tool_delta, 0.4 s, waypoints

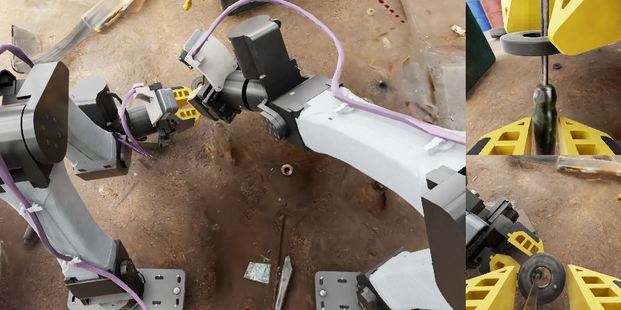R -82 529 334, -68 57 46, 54 -5 84, 37. L -105 599 339, 92 10 37, 35 22 -91, 17. Camera 683, -6 93 36, 100 6 0

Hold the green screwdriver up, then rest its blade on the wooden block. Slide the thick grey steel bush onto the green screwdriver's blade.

R499498500501499500512 L500499500500500500483
